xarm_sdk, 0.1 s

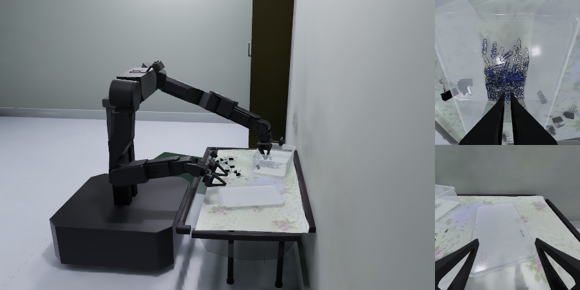R 438 -217 105, 93 1 -37, 2 -100 1, 99. L 619 205 49, 9 -4 -100, -23 -97 2, 10. Camera 598 -1754 828, -12 93 -34, 99 12 0
right.set_servo_cartesian([438.1, -217.0, 104.7, 178.7, -68.3, 2.4])
right.set_gripper_position(843)
left.set_servo_cartesian([619.5, 204.9, 49.0, 179.0, -5.5, -13.1])
left.set_gripper_position(87)

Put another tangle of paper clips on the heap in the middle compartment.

right.set_servo_cartesian([437.4, -217.5, 101.9, 178.8, -68.3, 2.3])
left.set_servo_cartesian([623.1, 209.4, 54.5, 179.6, -5.5, -12.9])
left.set_gripper_position(175)
